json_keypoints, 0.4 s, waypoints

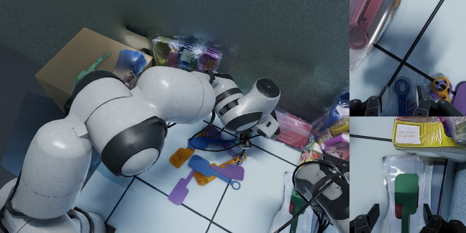R 422 -368 92, 9 8 -99, 7 -100 -7, 73. L 546 -96 35, -1 0 -100, -88 -47 1, 49. Camera 84 -38 954, 43 20 -88, 43 -90 0
{"right": {"points": [411.8, -376.7, 211.7, 419.1, -321.3, 95.8, 425.3, -413.7, 89.2]}, "left": {"points": [547.5, -95.8, 154.6, 515.6, -112.6, 35.0, 576.6, -80.1, 34.2]}}

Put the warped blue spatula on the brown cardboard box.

{"right": {"points": [411.9, -376.9, 211.6, 419.2, -321.8, 95.7, 425.3, -413.7, 89.2]}, "left": {"points": [546.9, -93.0, 157.7, 516.1, -109.3, 37.8, 576.8, -76.7, 37.6]}}
